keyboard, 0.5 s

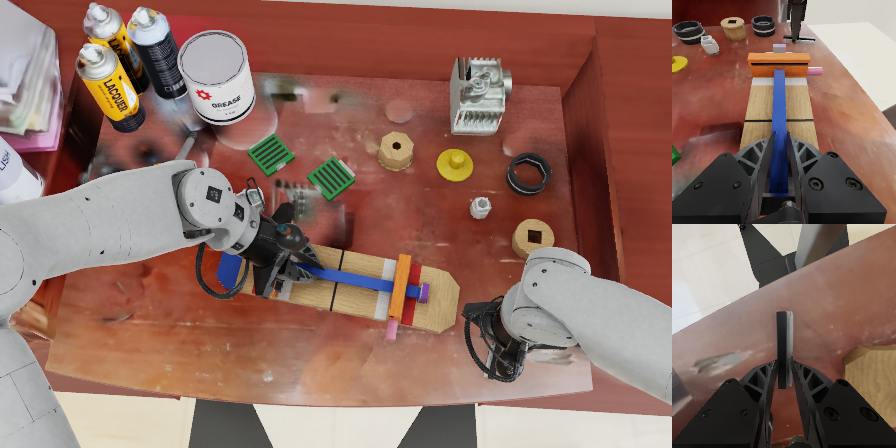R 253 959 192, 0 100 0, -94 0 34, 17. L -27 928 296, 64 75 -14, -21 0 -98, 18. Camera 972, 0 93 38, 100 0 0

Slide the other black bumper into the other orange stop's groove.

R> r12 j1 x17 L> x18
